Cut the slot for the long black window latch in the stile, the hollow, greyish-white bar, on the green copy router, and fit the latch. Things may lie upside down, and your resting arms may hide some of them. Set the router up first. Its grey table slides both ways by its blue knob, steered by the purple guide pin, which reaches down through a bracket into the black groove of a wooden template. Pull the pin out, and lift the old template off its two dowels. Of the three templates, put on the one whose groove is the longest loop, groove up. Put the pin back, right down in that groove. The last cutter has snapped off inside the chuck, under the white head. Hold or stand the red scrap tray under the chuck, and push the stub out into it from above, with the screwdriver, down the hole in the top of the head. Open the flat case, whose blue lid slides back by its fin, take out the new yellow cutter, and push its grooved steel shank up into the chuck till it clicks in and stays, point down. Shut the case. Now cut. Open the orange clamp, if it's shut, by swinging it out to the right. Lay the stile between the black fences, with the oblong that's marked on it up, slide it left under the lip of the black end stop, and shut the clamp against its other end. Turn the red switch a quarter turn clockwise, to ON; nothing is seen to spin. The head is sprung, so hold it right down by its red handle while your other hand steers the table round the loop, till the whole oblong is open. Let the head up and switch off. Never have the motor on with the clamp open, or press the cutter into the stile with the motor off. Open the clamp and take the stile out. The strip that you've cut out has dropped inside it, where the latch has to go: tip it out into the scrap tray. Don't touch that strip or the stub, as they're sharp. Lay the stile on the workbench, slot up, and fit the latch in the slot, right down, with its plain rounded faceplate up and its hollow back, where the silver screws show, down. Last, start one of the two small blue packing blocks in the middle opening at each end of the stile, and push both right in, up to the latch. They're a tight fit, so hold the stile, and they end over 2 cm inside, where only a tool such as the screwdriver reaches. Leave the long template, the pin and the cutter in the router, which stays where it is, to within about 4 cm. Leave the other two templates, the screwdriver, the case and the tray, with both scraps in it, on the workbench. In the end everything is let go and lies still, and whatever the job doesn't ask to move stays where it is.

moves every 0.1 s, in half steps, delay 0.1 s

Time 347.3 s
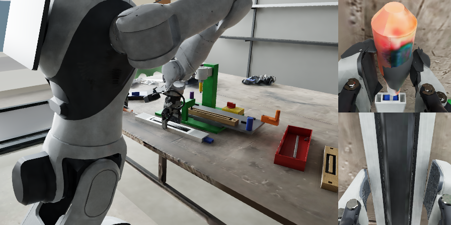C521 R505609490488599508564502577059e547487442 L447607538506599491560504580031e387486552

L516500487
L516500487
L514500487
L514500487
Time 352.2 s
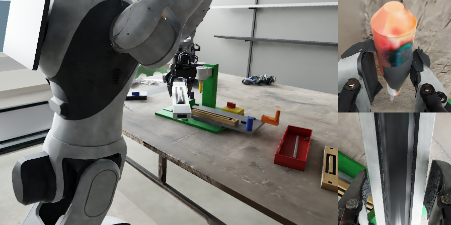C521 R517569469503599486401502490059e538457422 L436603546506599491560504580031e367492543

R482532547500442500490
R480544557500442500490
R474570562500448500490
R475592566502454500490
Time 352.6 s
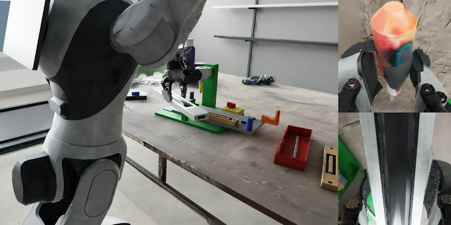C521 R513579481509599489414502450059e535463436 L436603546506599491560504580031e367492543

R475608558500464502490e486582587
R479610552498474500490e486592579
R481596534500486502490
R487578519500494502490
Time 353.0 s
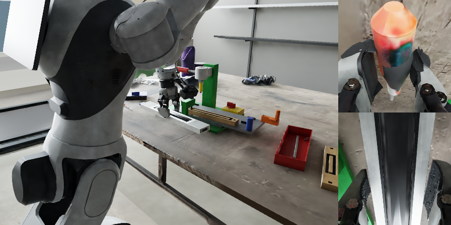C521 R509597491511599491426502433059e532476450 L436603546506599491560504580031e367492543

R498556510
R499542506
R501520504
R501506502
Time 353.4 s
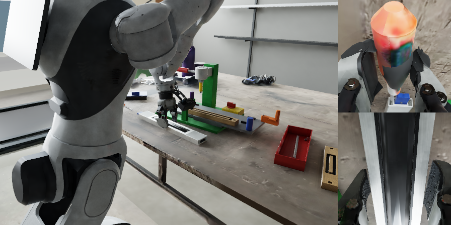C521 R508608493511599491427501432059e530484455 L436603546506599491560504580031e367493543

R501500504
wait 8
L506508508502502500490
L513516514502506500490
L527516515499508498490
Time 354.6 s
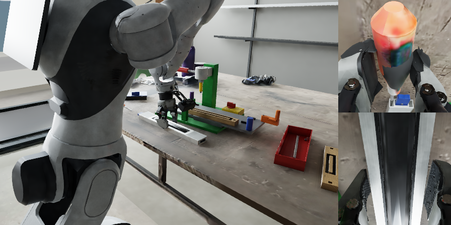C521 R508608493511599491427502432059e530485456 L435604548503600492563505578031e365502541

L543510519498508493490
L544506530501510496490
L540506529500512498490
L540502506499508498490e527522515
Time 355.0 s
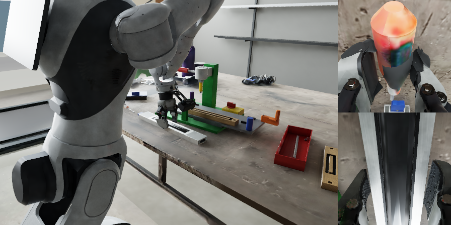C521 R508608493511599491427502432059e530485456 L441607552503600491568504573031e364522537

L534500488e520502517
L528498478
L527498474
L530500472
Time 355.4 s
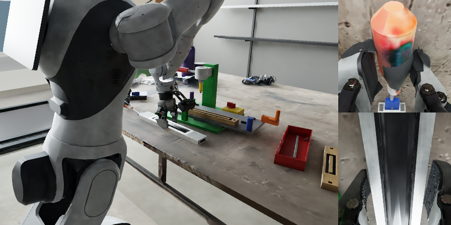C521 R508608493511599491427502432059e530485456 L446607551503600491570504572031e368525540

L528500472
L522498477e510496509
L512498484e504488509
L503498497
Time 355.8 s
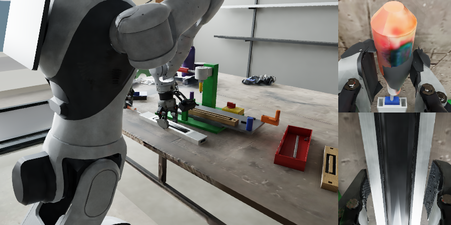C521 R508608493511599491427502432059e530485456 L450607547503600491570504571031e370527540

L503498497
L503500497
L503500497
L503500497
L503500497
L503500495
L503500497
hold
L503500497
L501500496
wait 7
L508498492
L517498484
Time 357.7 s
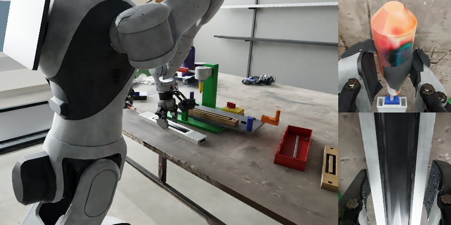C521 R508608493511599491427502432059e530485456 L451607547504600491570504571031e371527541

L524498477
L525498475e518502511
L519500482e515492514
L513500489
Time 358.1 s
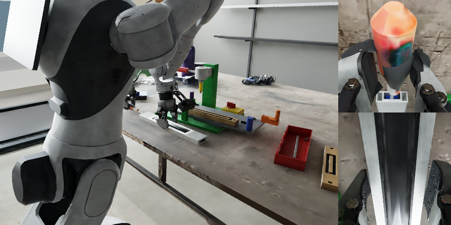C521 R508608493511599491427502432059e530485456 L455607542504599491570504572031e374529542

L513498489
L514498487
L514500485e512494509
L514500485e514492512
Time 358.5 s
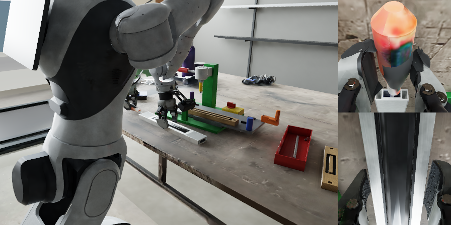C521 R508608493511599491427502432059e530485455 L457607540503600491569504572031e375529543

L511498490
R497500503 L508498492
R497500503 L506498491
R497500503 L506498491
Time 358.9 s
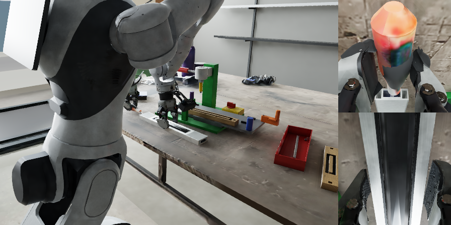C521 R508609493511599490427502432059e530485455 L457607540503600492570504572031e376527544

R497500503 L508498492
R497500503 L506498491
R495500503 L506498491
R495500503 L506498491
R497500503 L486500513
R497500503 L467500535
L468500535
L466502539
L464504538500502500490
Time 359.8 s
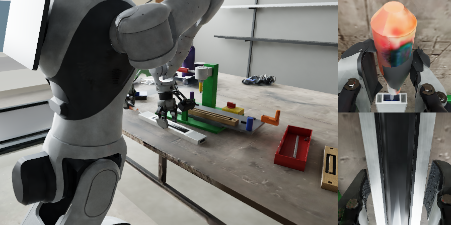C521 R508608493511599491427502432059e530485455 L453607544505599490570504571031e373523544

L458504543
L475502525
L481502520
L481502520500500500490
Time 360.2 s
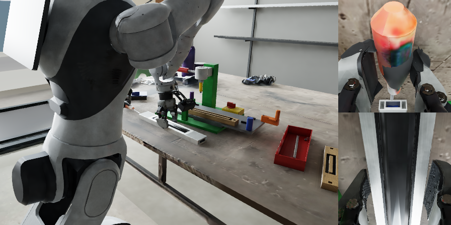C521 R508608493511599491427502432059e530485455 L447607550505599490571504571031e369518543

L477502525
L481502520500500500490
L483502516
L484502515
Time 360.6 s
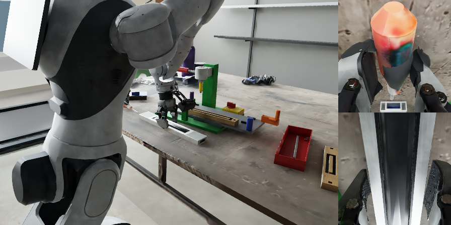C521 R508608493511599491427502432059e530485455 L444608553506599489571504570031e368515543

L489502512
L491504510498500500490
L491506512497500497490
L488506516497500497490e500482502
